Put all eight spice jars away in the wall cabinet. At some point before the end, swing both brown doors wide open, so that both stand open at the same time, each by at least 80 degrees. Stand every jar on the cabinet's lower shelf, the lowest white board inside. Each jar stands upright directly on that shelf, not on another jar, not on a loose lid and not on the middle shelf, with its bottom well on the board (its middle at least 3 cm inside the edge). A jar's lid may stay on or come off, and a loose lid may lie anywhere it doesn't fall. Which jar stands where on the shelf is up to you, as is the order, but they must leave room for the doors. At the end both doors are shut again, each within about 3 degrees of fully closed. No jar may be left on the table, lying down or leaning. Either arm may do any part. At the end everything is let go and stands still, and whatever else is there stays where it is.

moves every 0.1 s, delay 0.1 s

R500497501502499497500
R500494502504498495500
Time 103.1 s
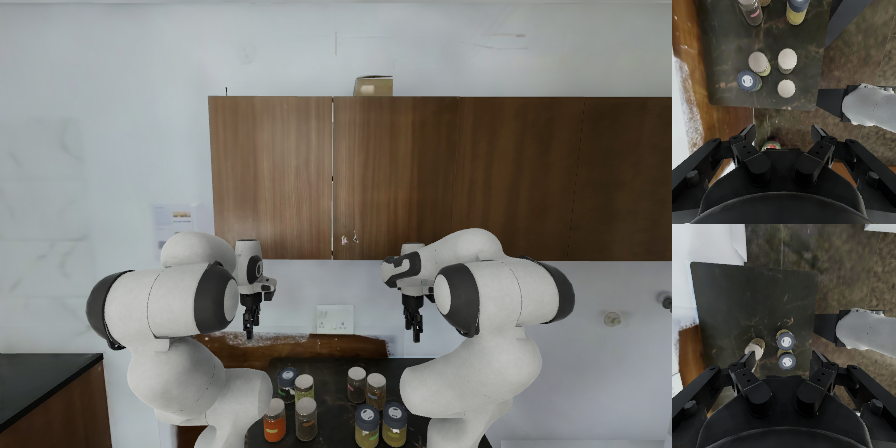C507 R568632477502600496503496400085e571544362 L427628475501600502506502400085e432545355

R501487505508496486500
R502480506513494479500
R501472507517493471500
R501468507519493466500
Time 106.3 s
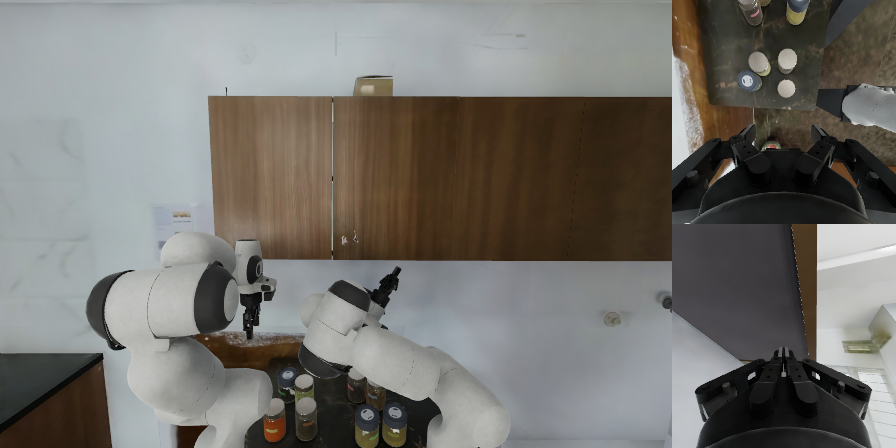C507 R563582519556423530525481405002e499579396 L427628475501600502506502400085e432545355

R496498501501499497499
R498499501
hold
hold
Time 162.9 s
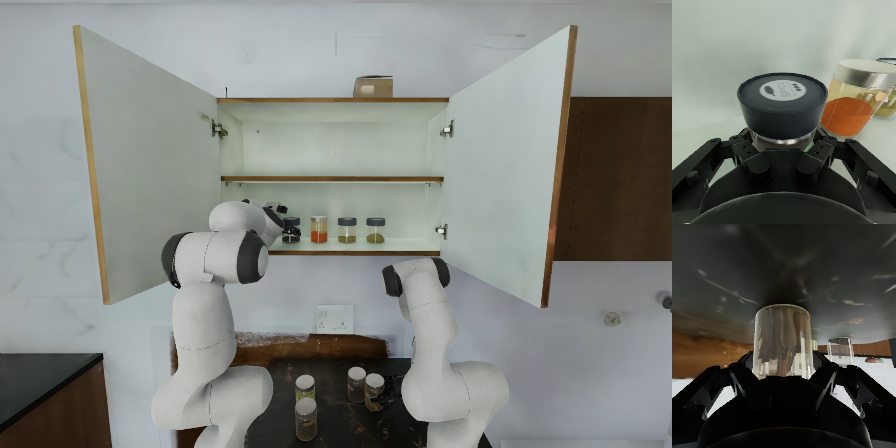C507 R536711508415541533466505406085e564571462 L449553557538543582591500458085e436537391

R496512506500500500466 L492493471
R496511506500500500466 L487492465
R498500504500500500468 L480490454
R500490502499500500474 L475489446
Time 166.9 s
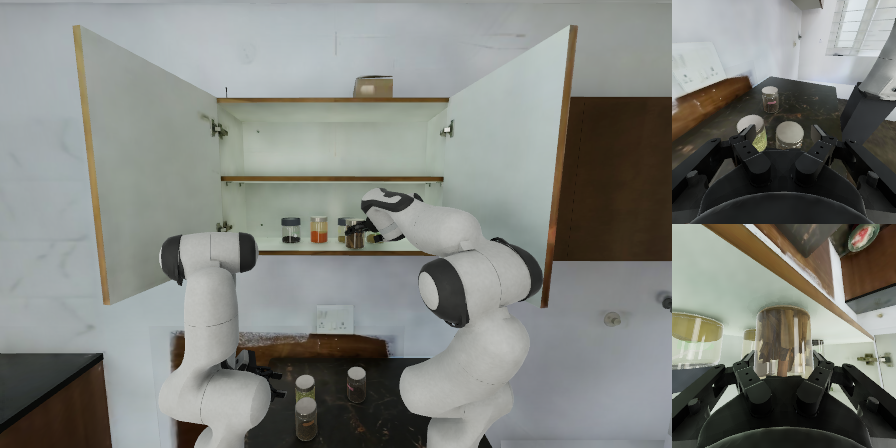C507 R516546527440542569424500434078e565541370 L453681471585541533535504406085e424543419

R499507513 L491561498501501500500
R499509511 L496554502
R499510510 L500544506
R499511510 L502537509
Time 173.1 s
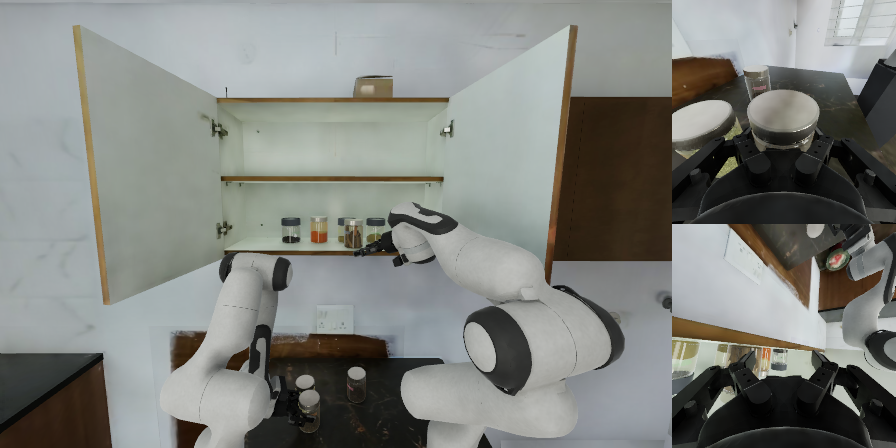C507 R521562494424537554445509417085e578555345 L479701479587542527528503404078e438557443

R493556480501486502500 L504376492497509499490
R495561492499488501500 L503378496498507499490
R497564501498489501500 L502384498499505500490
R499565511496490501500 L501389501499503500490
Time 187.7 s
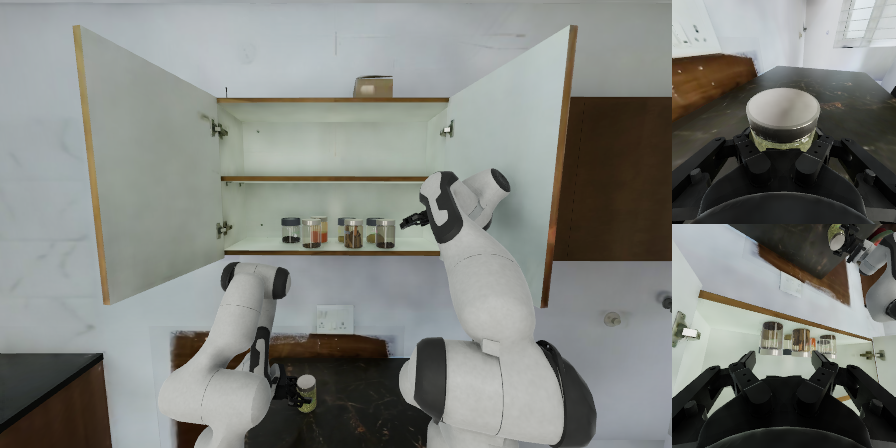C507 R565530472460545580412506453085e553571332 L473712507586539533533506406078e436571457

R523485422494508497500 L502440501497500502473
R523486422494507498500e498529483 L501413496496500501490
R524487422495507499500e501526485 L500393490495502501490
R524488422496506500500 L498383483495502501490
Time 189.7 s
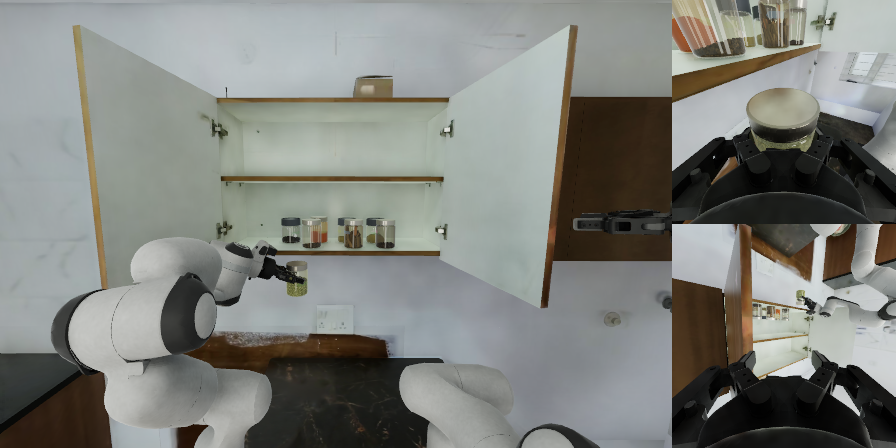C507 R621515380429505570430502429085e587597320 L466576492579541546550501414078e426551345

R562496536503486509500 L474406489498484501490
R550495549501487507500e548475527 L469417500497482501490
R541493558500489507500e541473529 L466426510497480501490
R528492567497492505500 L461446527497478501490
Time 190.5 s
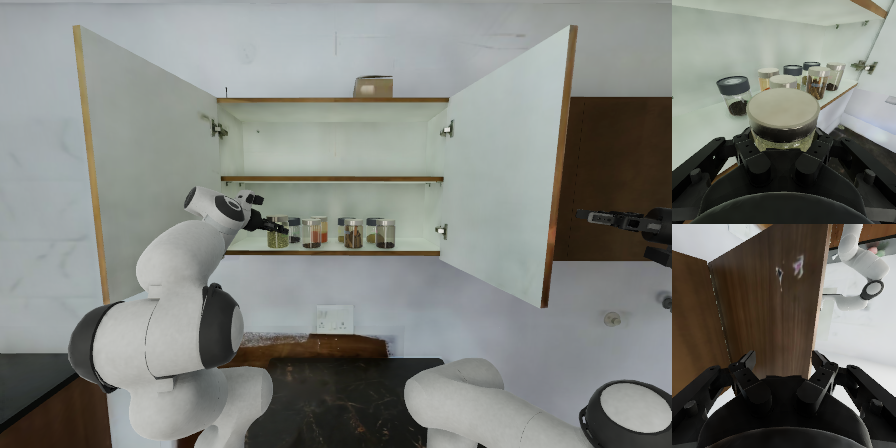C507 R642514412412488546454500411085e615591333 L446539503555540574580501440078e437550347

R483499539494500500500 L482505580496484500490
R480501526495502500500 L494505566497489500490
R478501516495503500500 L500503552498492499490
R476501509495503500500 L502501537499495499490
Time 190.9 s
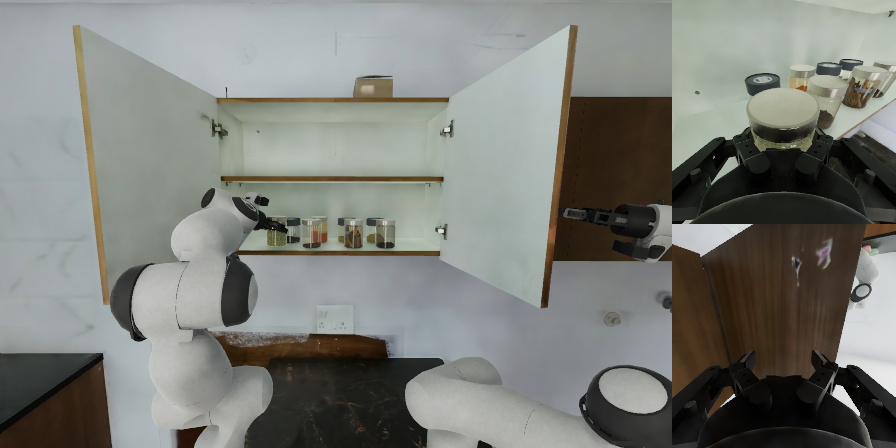C507 R637513421410487542458498409085e616588335 L443544524545543578587501450078e438543361

R475502504495504499500 L502501526500496498490
R477502503496504499500 L501501517501496498490
R479502503496504499500 L500501511501497497490
R482503504496504500500 L500501507501498497490
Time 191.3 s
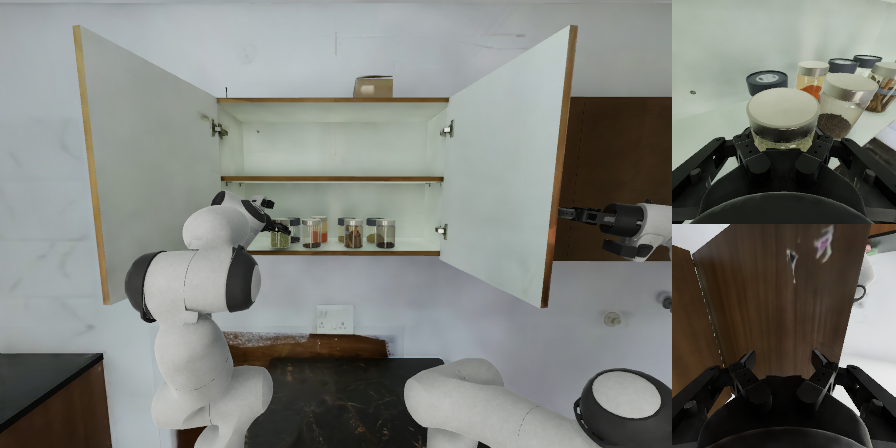C507 R630513420410488543457498410085e612588333 L444547530543544579588501452078e438541367

R484503504496504500500 L500501504501498497490
R487503504497503500500 L500501503
R488502503497503500500 L500502503
R491502503497503500500 L500503502
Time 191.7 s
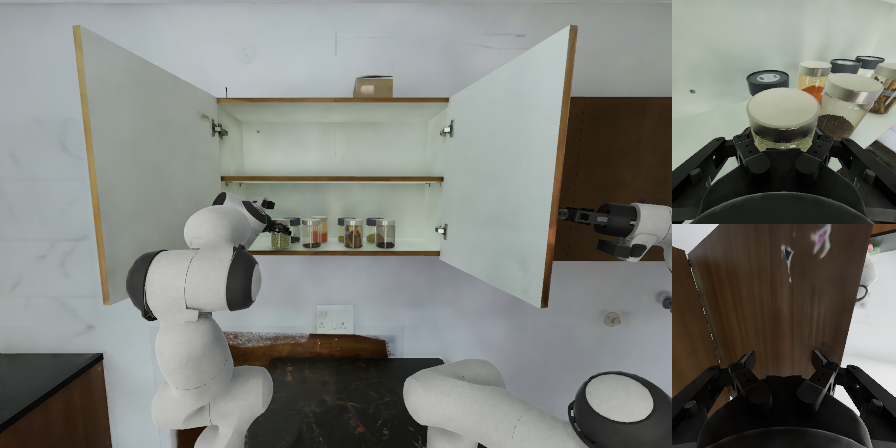C507 R627513420411489543457497410085e609588331 L444547530543543579588501452078e438541368

R492502503497503500500 L499504502
R494502503497503500500 L500504502
R495502503497502500500 L500504502
R495502503497502500500 L500504502
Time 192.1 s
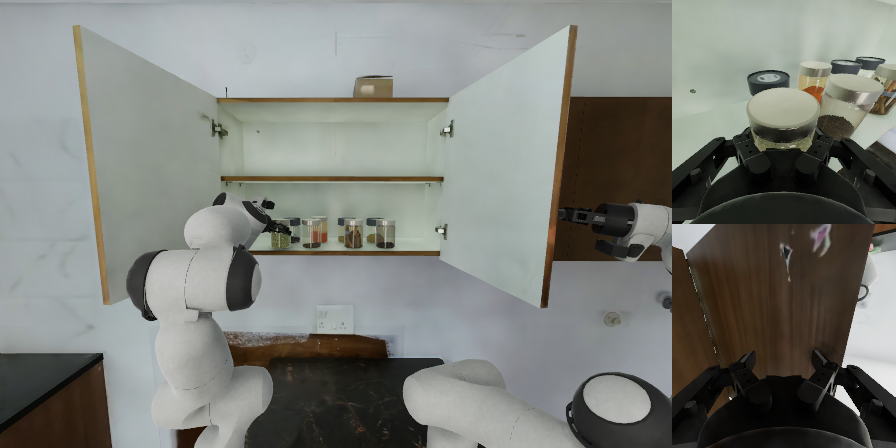C507 R627513420411489544456497410085e608588331 L444547530543543579588500453078e438541368

R495502503497502500500 L500504502
R495502502497502500500 L500504502
R496502501498502500500 L500504501
R498502500 L500504501
L500504500
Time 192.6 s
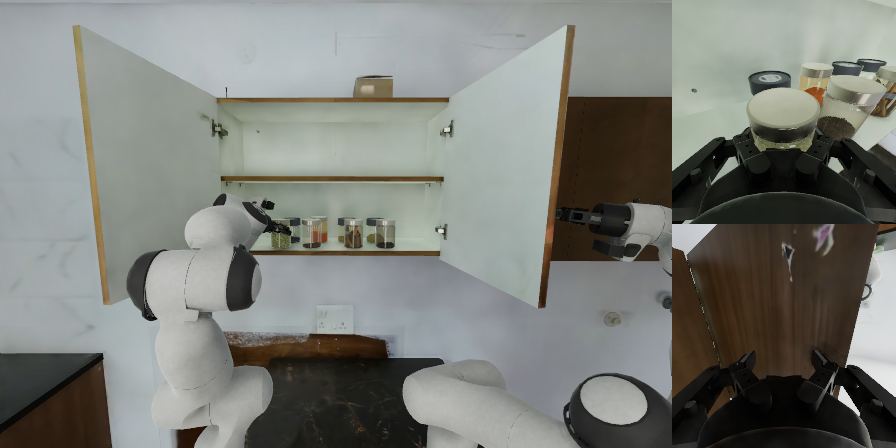C507 R625513421412489546455496411085e607587330 L444547531542542580589499454078e438541368

R501501499 L500503500
R502501500 L500503500
R502501500 L500503500
R502501500 L500503500
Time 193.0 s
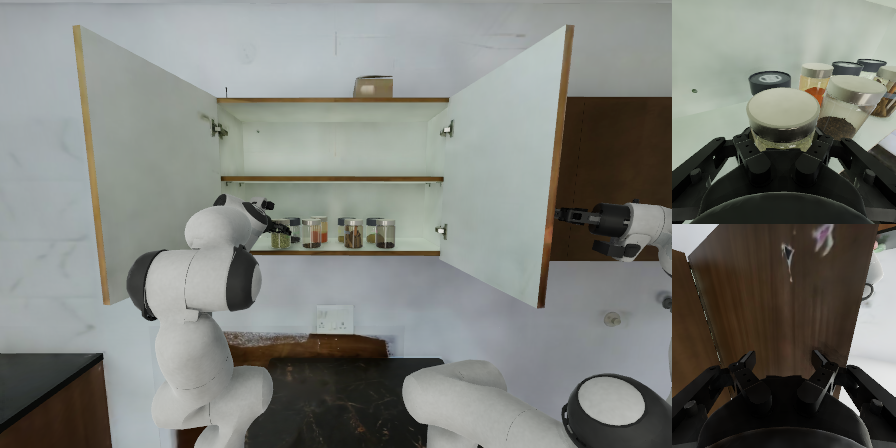C507 R625513421412489546454496411085e606587329 L444547531542542580589500454078e438541368

R502501499 L500503500
R502501499 L500503500
L500503500
L500503500
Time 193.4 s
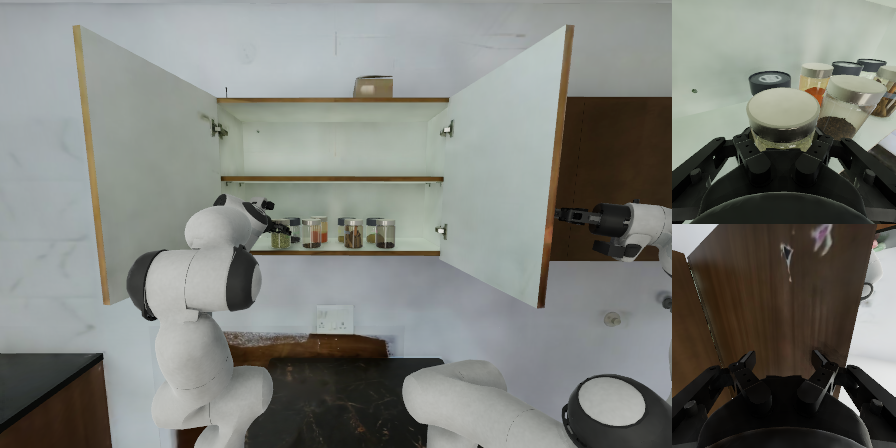C507 R625514421412489546454495411085e606588329 L444547531542542580589500454078e438541368

L500503500
L500503500
L500503500
L500503500
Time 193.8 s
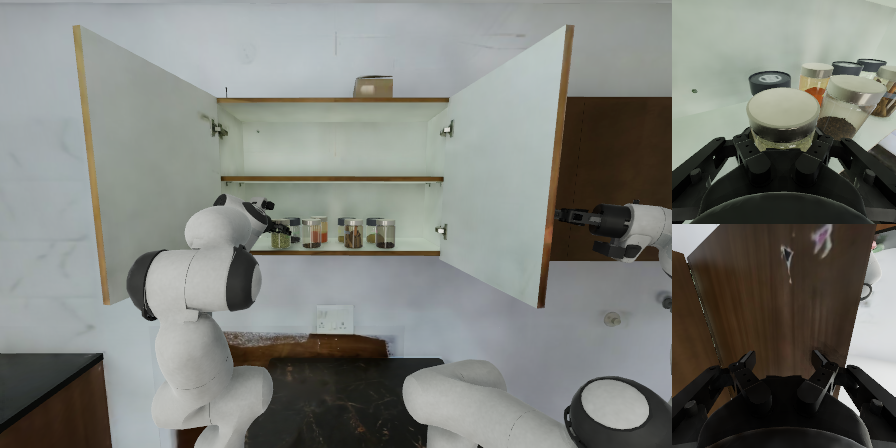C507 R625514421412489545455495411085e607588330 L444547531542542580589500454078e438541368

L500503500
L500503500
R499499501 L500503500500500500514
R497499501 L500503500500500500507
R495499502499500499500 L500501500499500500507
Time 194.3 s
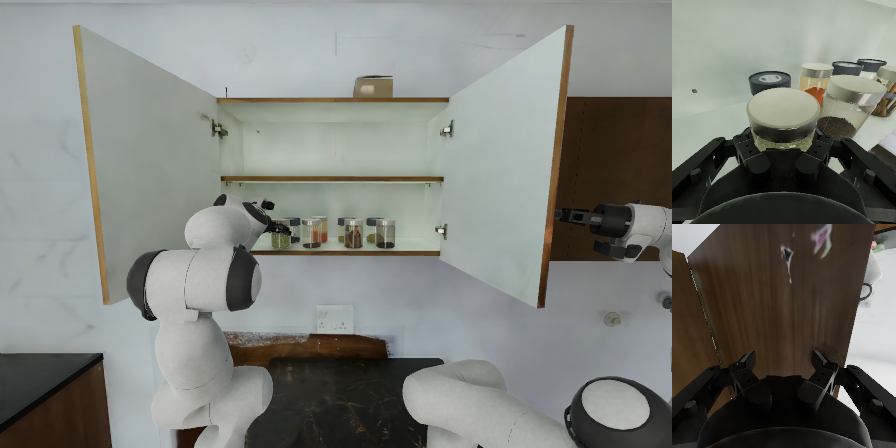C507 R626514421412489546455495411085e607588330 L444548531542542580589500454082e438540368

R493499503 L500498499499501500505
R489499504499500498500 L500492497
R486499505499501497500 L500487494
R482499507498501497500 L498486485
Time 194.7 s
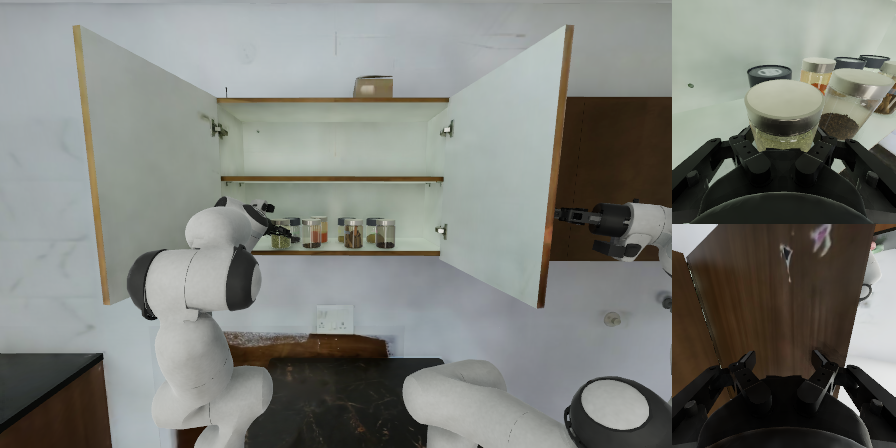C507 R624513421411490545455496411085e607588330 L444550531542543580589499454085e438541367

R478499508498501496500 L495486476
R474499510498501496500 L486484461
R471500512497502496500 L479482448
R467500515497503495500 L471476427501500501500
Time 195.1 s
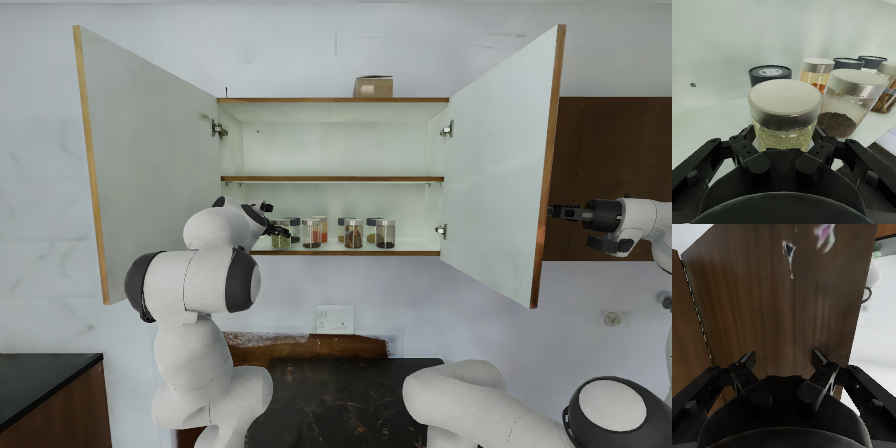C507 R619512422411494545455497411085e606587329 L442548527543542580588498453085e438542363

R463501517496503494500 L466471411
R457501520496504493500 L466467398501498503500
R454501524495504493500 L468466390500497503500
R451501528495505493500 L472467387500496503500
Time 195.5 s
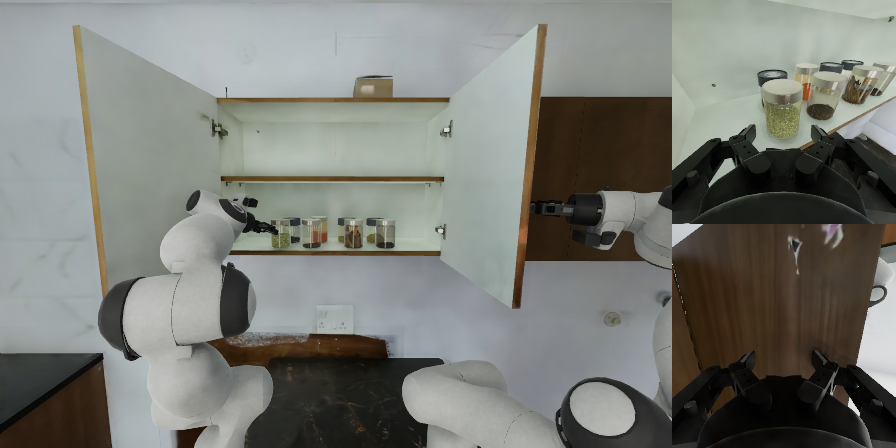C507 R608510424411500546454499411085e602586328 L432540506544540580588501452085e441550348

R451501530494505493500 L475469388499495503500
R452502533494505493500 L476471390500495502500
R453502535494505493500 L476473392500495501500
R455501538494506494500 L475476393500495500500
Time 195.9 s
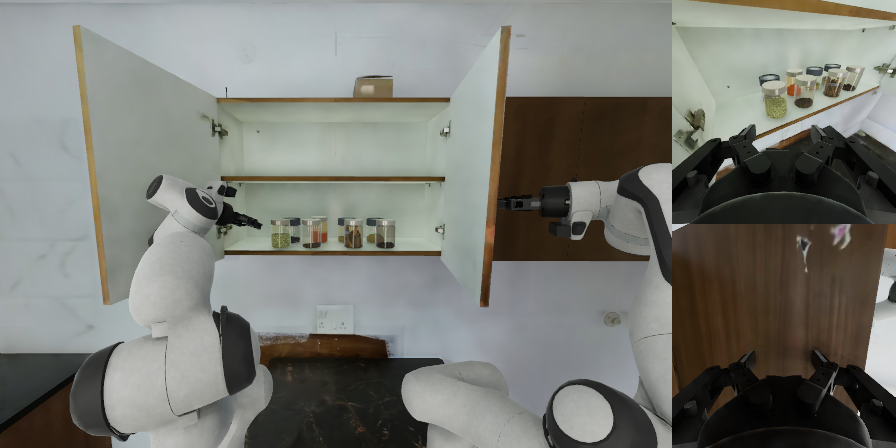C507 R593510428413509548452500412085e596584327 L425530476543539582588504452085e446564333

R456501539494506495500 L474477393500495500500
R457501541495506496500 L474477393501496499500
R457501541495505496500 L474477392502496498500e502545473
R458501543495505497500 L474479392503497497500e498543475
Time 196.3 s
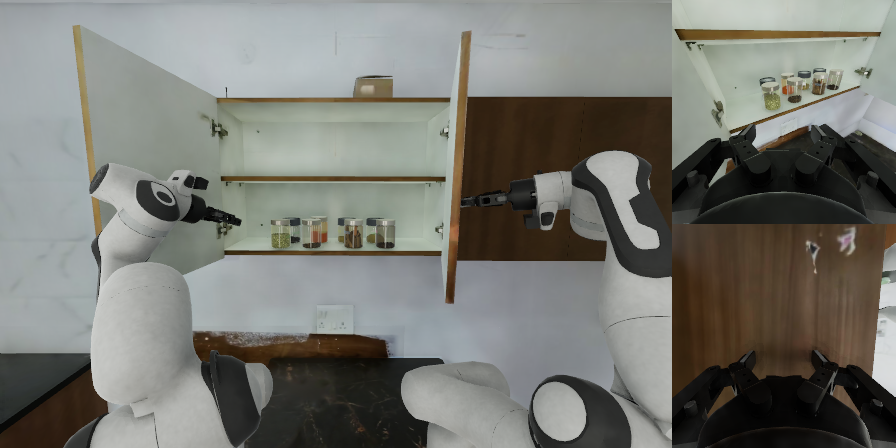C507 R580509435417518552447502415085e591580327 L418523448544534583588505452085e449577323

R459500544495505498500 L473482392503498496500
R460500547495506499500 L471485392505499494500
R462501548495506499500 L468488393506500493500
R463501550495507499500 L462491395507502491500
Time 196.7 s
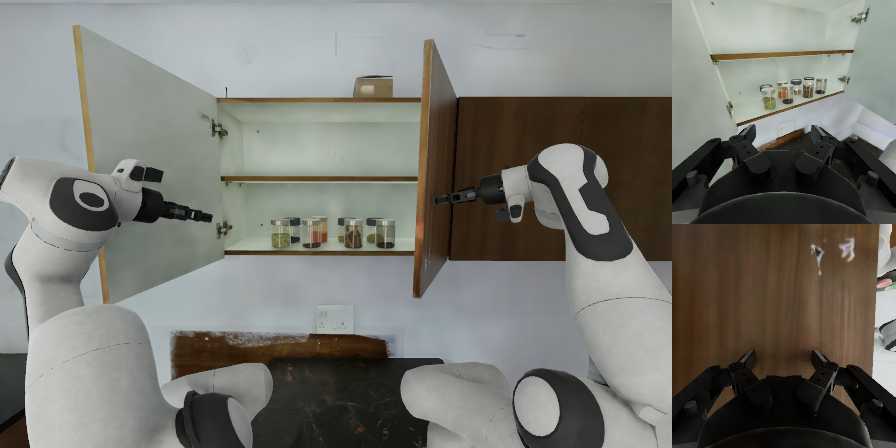C507 R565508445421524556443503418085e585576328 L408516416547523585587506450085e446588317

R465502551495507500500 L457493398508505490500e474525486
R467502553495507500500 L445495406509508488500e462518488
R468503556495508500500 L435496414511510487500
R470504558495508501500 L424496433512514486500
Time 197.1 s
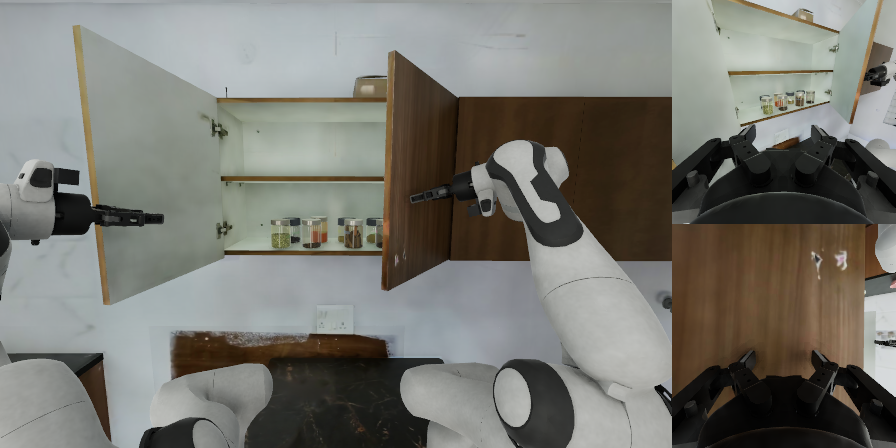C507 R555508453425528560438504421085e580572330 L394515393553508584584503446085e438593314

R471504560496508501500 L417496448514517486500
R474505561496509502500 L414497471514520485500e415499506
R476505562497509502500 L414498489513521486500e413496515
R479506564497509502500 L423499512510520487500
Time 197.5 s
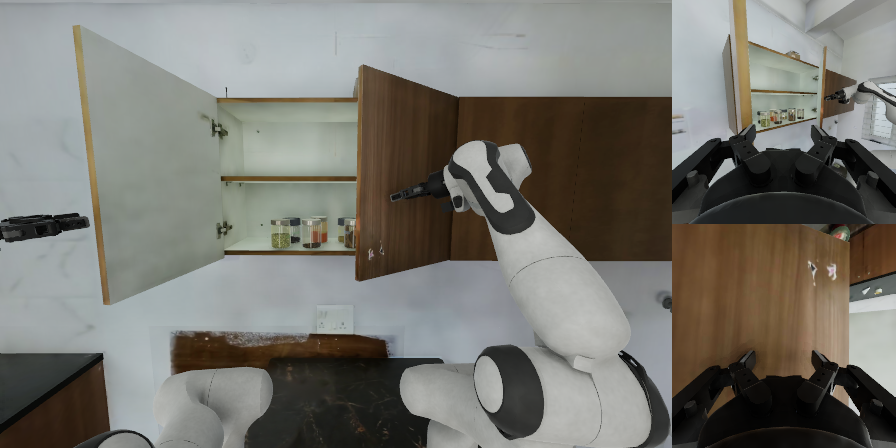C507 R545507465431530566432505427085e575566333 L368515384567484573574500432085e417596315

R481507565497509502500 L432498529507518489500
R485507565497509503500 L449497549503517491500
R488507565497508503500 L459496562501516492500
R493507560497507503500 L474495566499513494500
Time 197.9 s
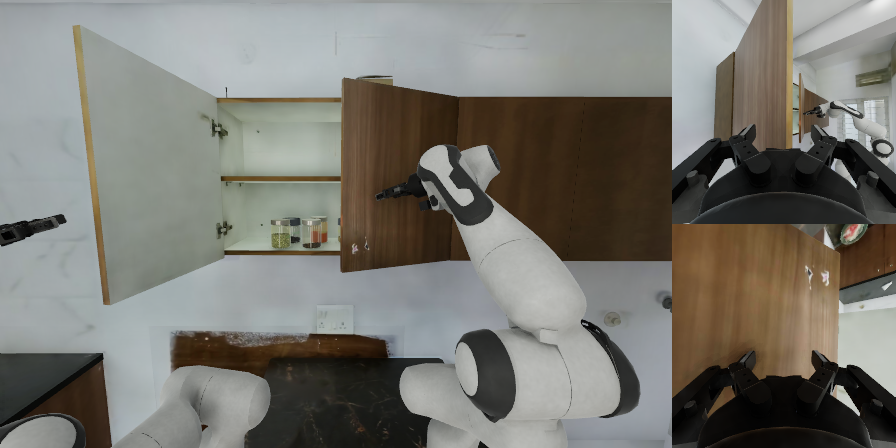C507 R538507478437530572426507433085e570561338 L351516400578470555557498418085e395595322

R497507556497507503500 L485495565499511495500
R501506550497506503500 L497496551498508497500
R504505545497505503500 L505497537498505498500
R506505540497504503500 L512499517497502499500
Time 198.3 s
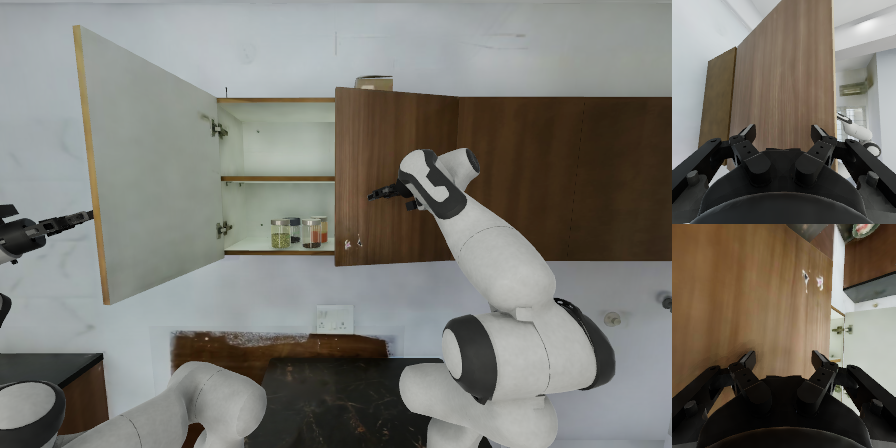C507 R534508487441530575423508437085e567557342 L350514423583466544546497411085e383591331

R507505538497504504500 L516500503
R508505535497504504500 L518501492498498499500
R508506534497503504500 L520501486498497499500
R509507532497503504500 L519502484498497499500
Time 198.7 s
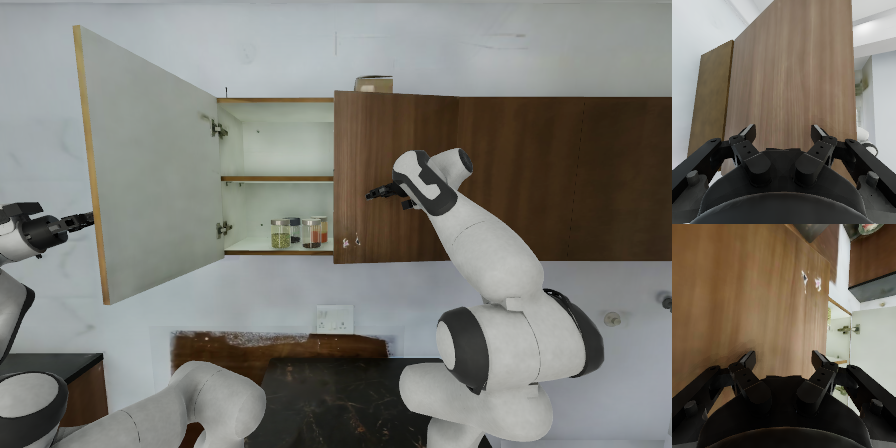C507 R534507491443530577421508439085e566555344 L356514426584466542543496410085e384589331

R509507532497503504500 L517503484498497499500
R509507531497503504500 L513502485499497499500
R509508531497502504500 L509502486
R510508530497502504500 L506501487
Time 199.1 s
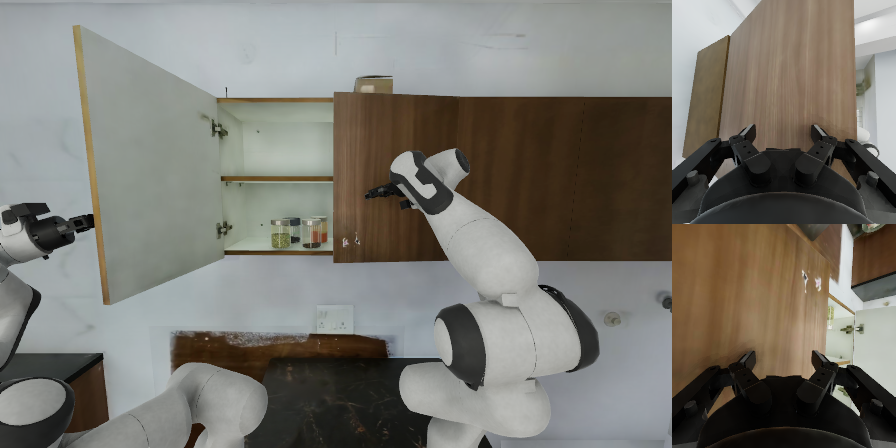C507 R533507493444530577421509440085e566555345 L361514425584467544544495411085e388589328

R510508530497502504500 L504500487
R510508528497502503500 L502500487
R510508526497502503500 L500500487
R510508525497502503500 L499500486
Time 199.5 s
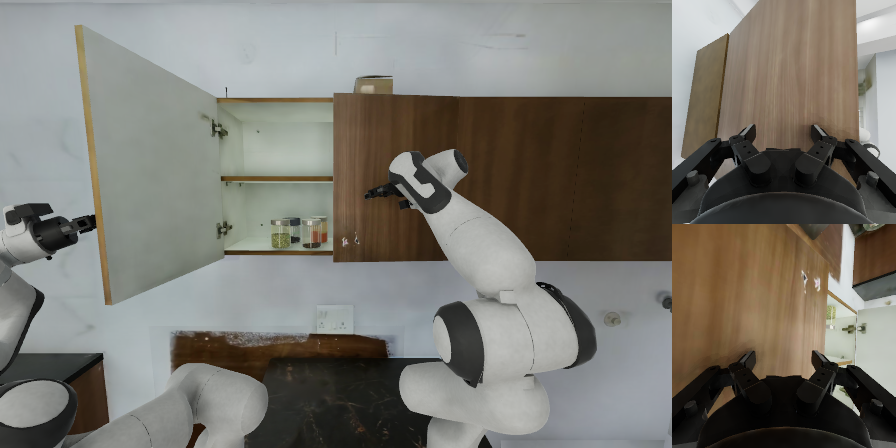C507 R533507494444530578420508440085e565554346 L362514425584467544545494411085e389589327

R510508525497502503500 L499500486
R511508525497501504500 L499500487
R510508523497501503500 L500500489
R508507519 L501500492
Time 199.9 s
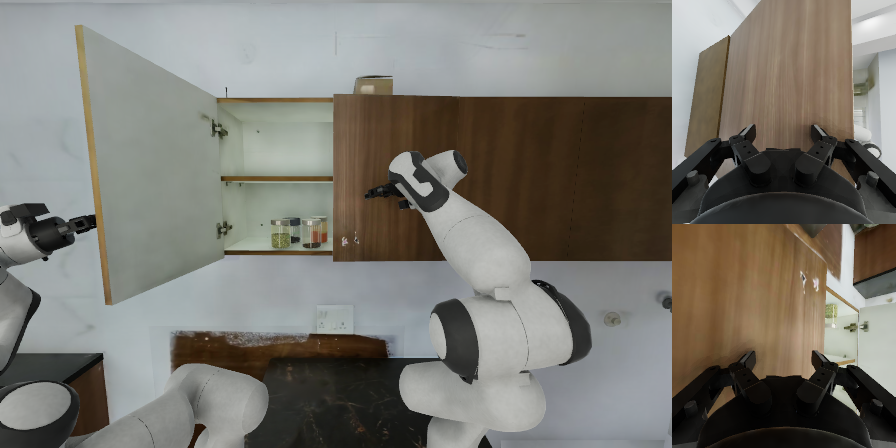C507 R535508498445530578419504441085e564552348 L362514422582466546547495412085e391589326

R504504511 L501500496
R500501503
R499500498
R499499495
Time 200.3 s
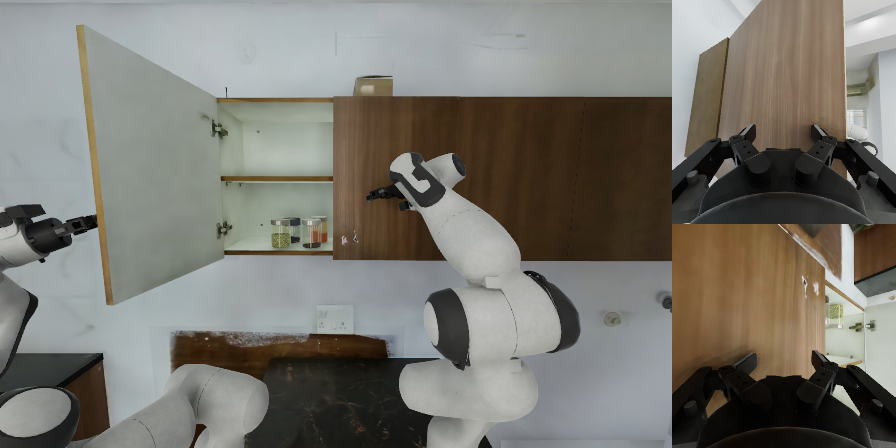C507 R536509502445530578419503441085e563551351 L362515422582466545547495412085e391590325

R499498494
R500498494 L499499501
R499499494 L499499501
R499499494 L498499500
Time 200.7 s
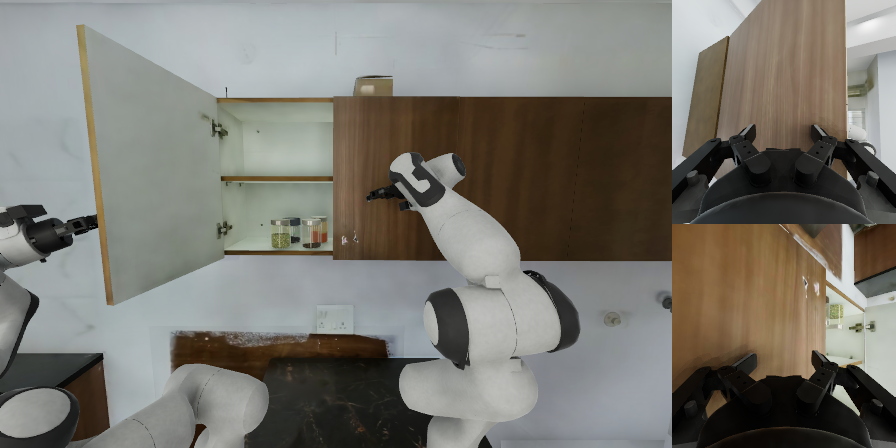C507 R536509502445530578419504441085e563551351 L362515422583466545546494411085e391590325

R500499494 L498499500
R500500495 L498499499
R500501496 L498499499
R500502498 L498499499
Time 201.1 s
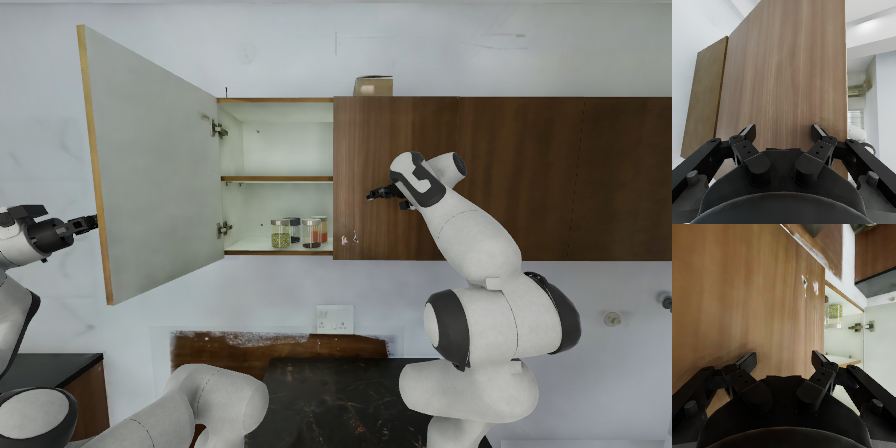C507 R536508500445530578419505441085e563551350 L362514422583466544545494411085e391591326

R500503499
R500503500
R500503501
R500503501 L500501502
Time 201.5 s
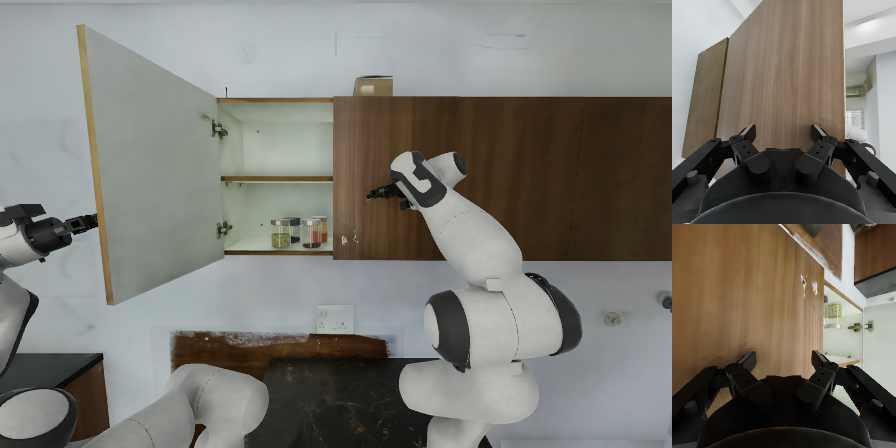C507 R536508500444530578420504441085e563551350 L362514422583466544545494411085e391591326

R500503501 L500501502
R500503501
R500503501
R500503501
R500503501
R500503500
R500502500
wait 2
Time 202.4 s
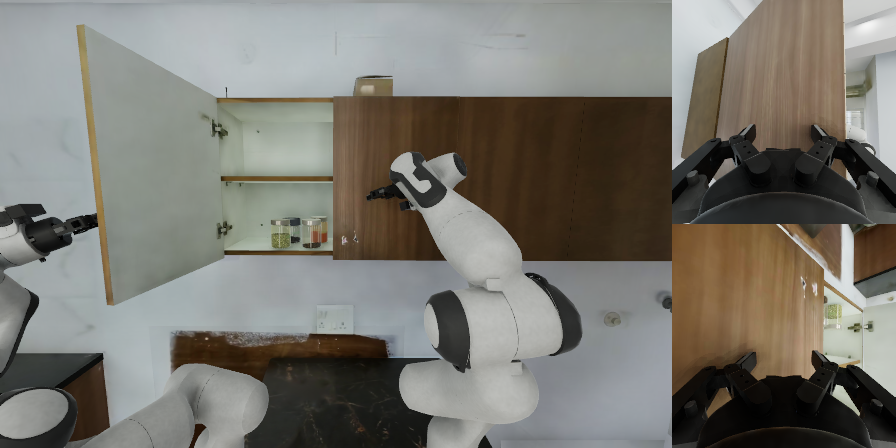C507 R536509500444530577420504441085e563551350 L362514422583466544545494411085e390591326

R500500495 L502501501
R500500490 L503501502499500502500
R500500475 L506500502
R500500462 L509500503
R500499449 L513500503499500503500
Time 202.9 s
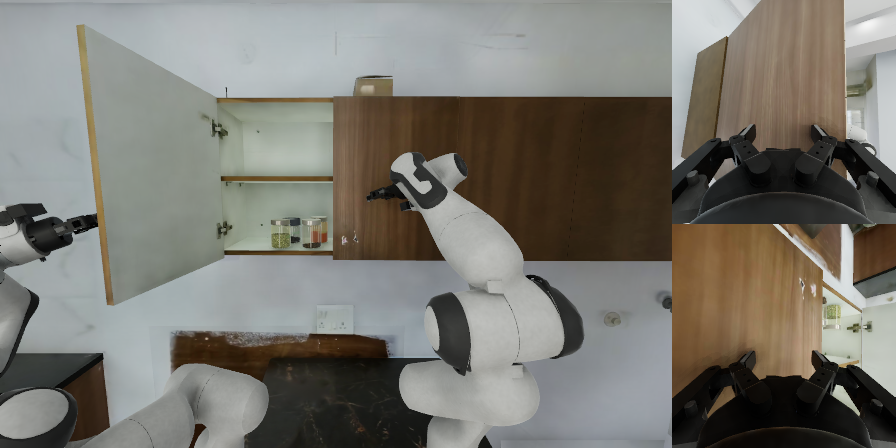C507 R535509496444530577420505440085e563554346 L363514422583467544545495411085e391590326

R501498440 L517500504498500504500
R502498438 L523500506498500504500
R503500440 L528501507497500505500
R505502453499504499500 L534501510497499506500
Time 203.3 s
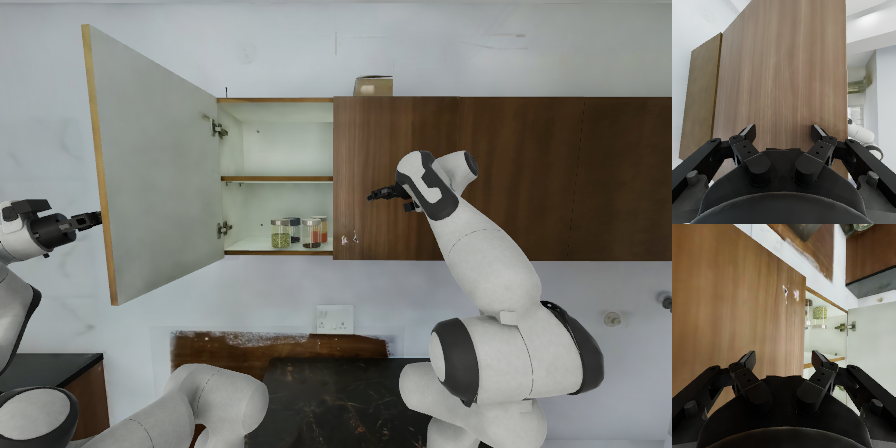C507 R534508481442529576422504438085e563561339 L367512422585470543545497411085e391590326

R506503466499504499500 L539502512496498506500
R507503481499504498500 L546502515495497507500
R507503491498504498500 L552503517495496508500
R507502497498504498500 L556504521494496509500
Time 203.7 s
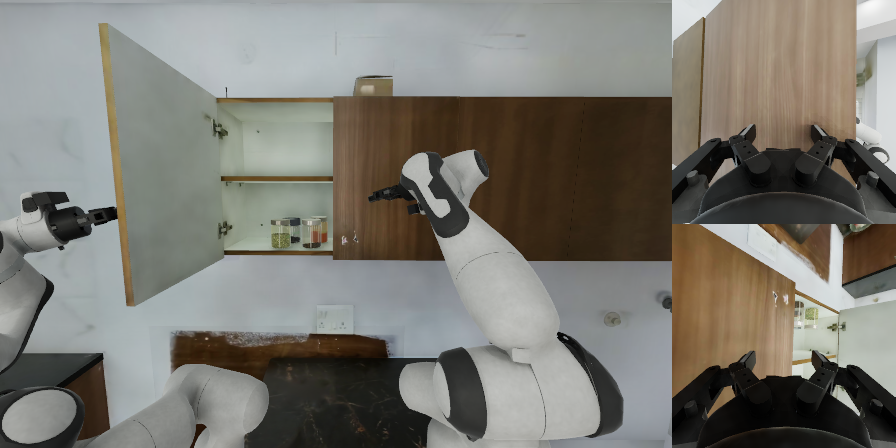C507 R534509473442528576422505438085e562567333 L380510424587477543544498410085e395588324

R507501499498504499500 L558504525494495510500
R507499498498504499500 L557505529494495510500
R507498498498504499500 L556505532494494509500
R505497497498503499500 L554506535494494509500
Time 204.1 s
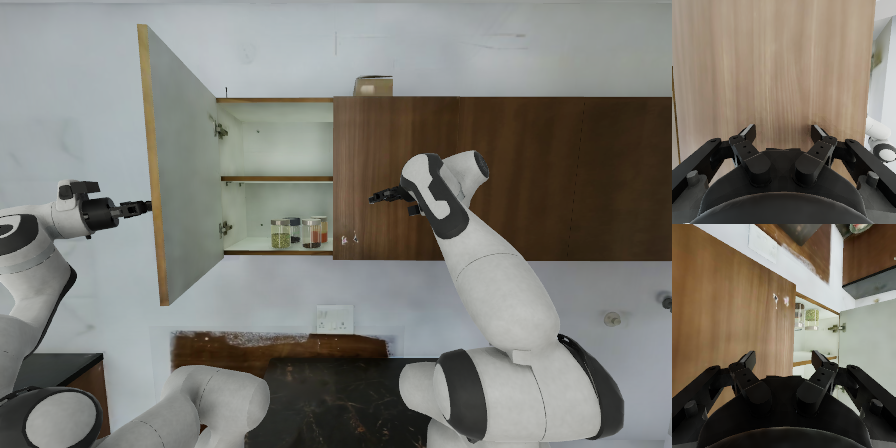C507 R535510473443529577421504439085e562567333 L396508428588487546546499411085e401585323

R503496497 L552506536495494508500
R501496497 L551506538495494507500
R500497498 L549505540495494507500
L548505542495494506500
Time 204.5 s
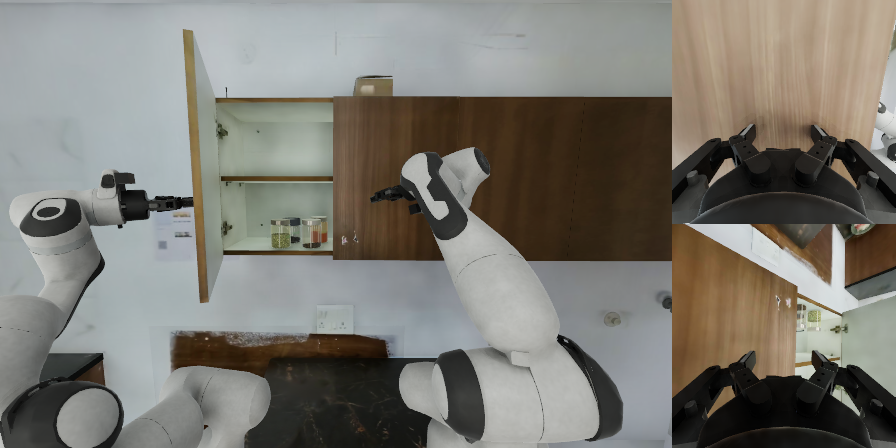C507 R536509473445530578419504441085e562567333 L412508435587498550550501413085e407581322

L547505544495494505500
L545504547495493504500
L543505550495492503500
L541505552494491503500
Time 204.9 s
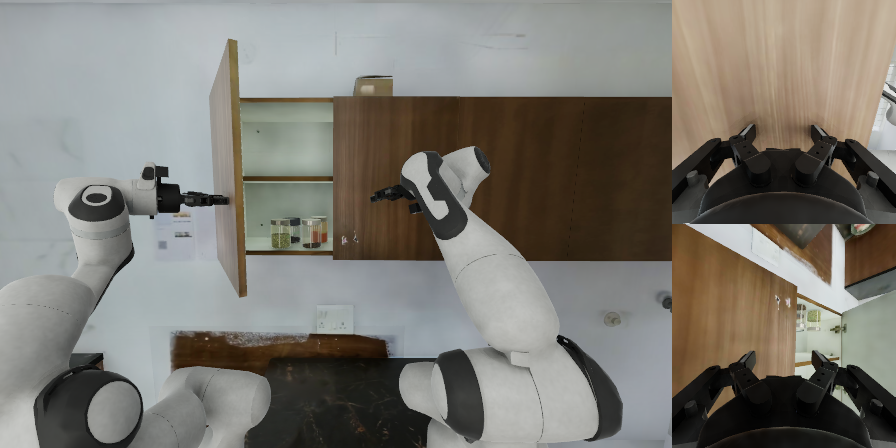C507 R536509472444530577420504441085e561567333 L427507444584507554554503416085e412577324

L539506554494491503500
L537506556494490502500
L535507559494490502500
L532508561494490501500
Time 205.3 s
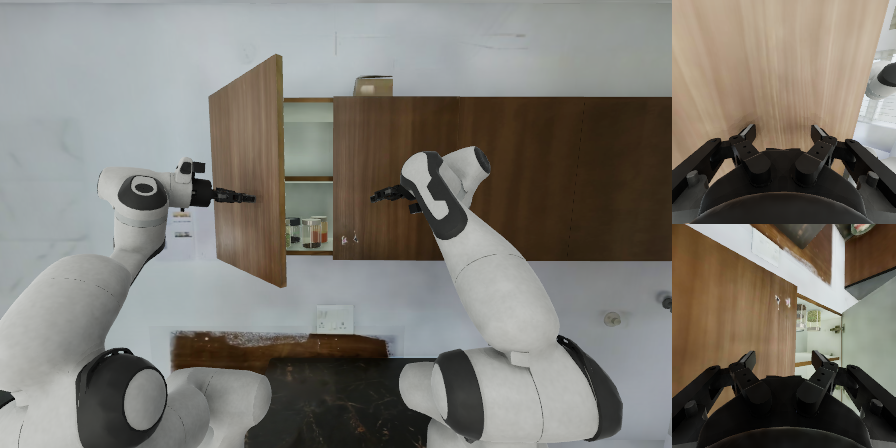C507 R536509472444530577420504441085e561567333 L442507457578515561561504421085e419570327

L529508562494489500500
L526509565495489500500
L523509566495489500500
L518510566496489499500
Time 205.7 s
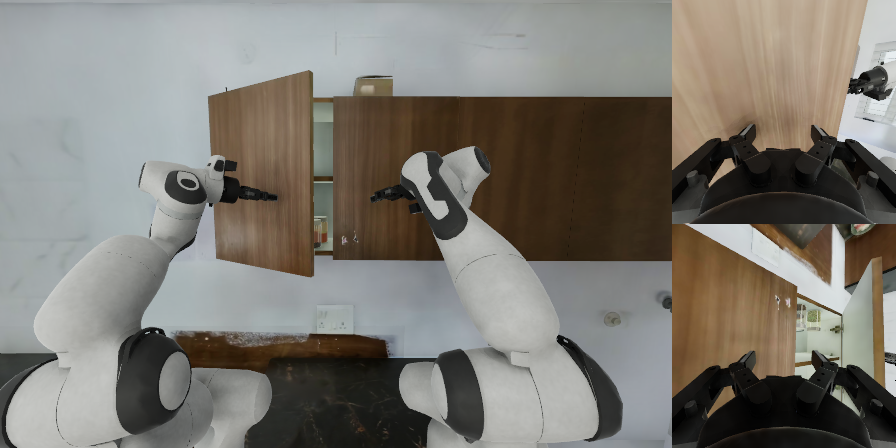C507 R536509472444530577420504441085e561567333 L451507470571518567568505427085e424564331

L514510566496489499500
L507509561496490498500
L502508556496491498500
L497508548496493498500
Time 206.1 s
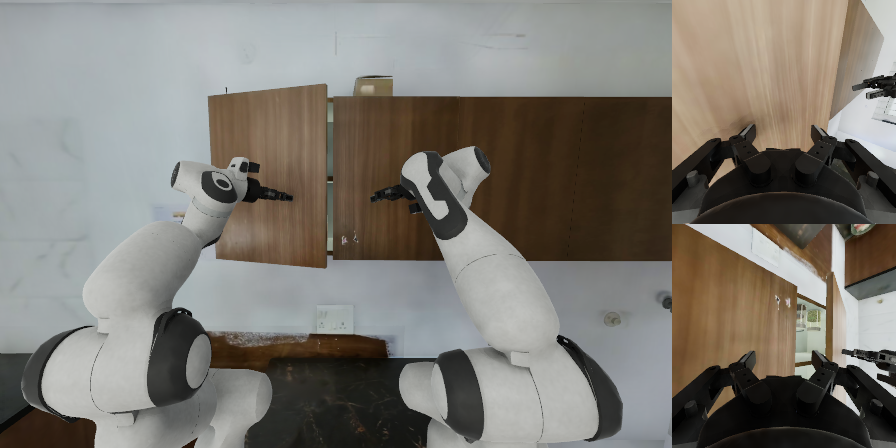C507 R536509472444530577420504441085e561567333 L459508484564520574574507433085e429557337

L494507542497493497500
L491507536497494497500
L490508533497495497500
L490509530497496497500
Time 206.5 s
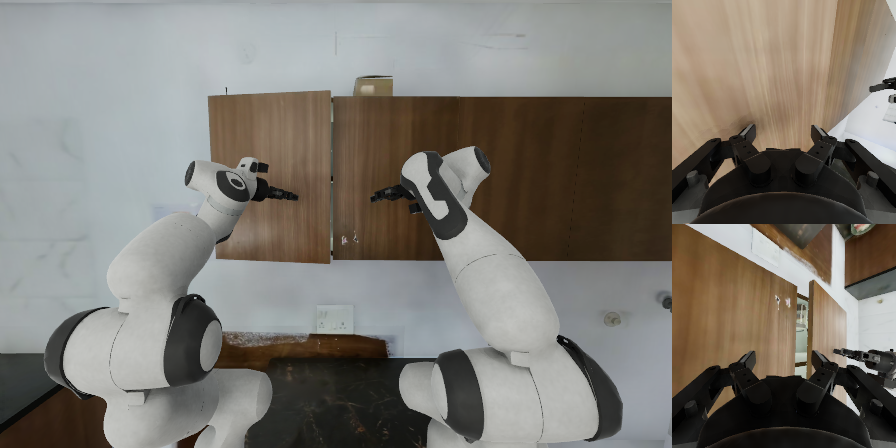C507 R536509472444530577420504441085e561567333 L460507489562521576576507436085e430555340

L489509529497496496500
L489509528497496496500
L489509528497496496500
L489510527497496497500
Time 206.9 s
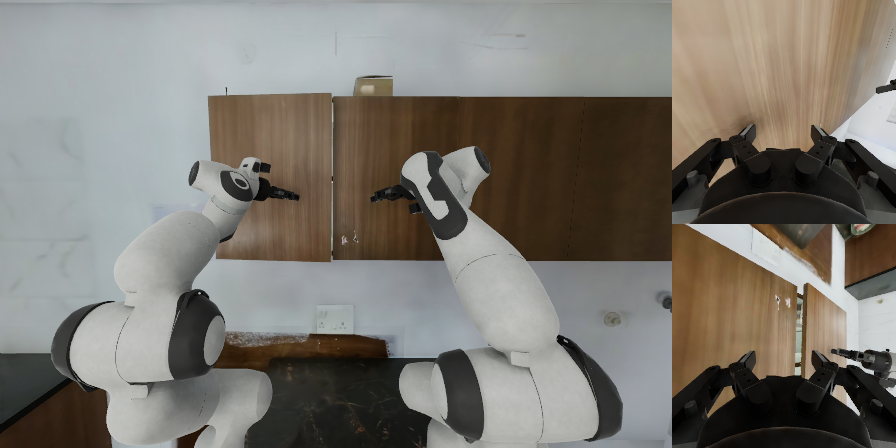C507 R536509472444530577420504441085e561567333 L460507492561521577577507437085e431553342

L489510526497497497500
L488510524497497497500e506490513
L487510522497497497500
L487510521497497497500
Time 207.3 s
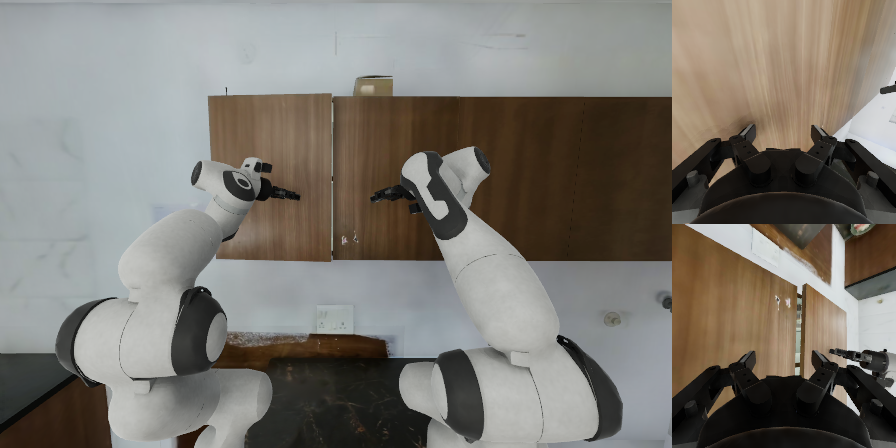C507 R536509472444530577420504441085e561567333 L460507494560521577578507438085e431553343

L488510520497498497500
L489511520497498497500
L489510518497498497500
L490509515498498498500
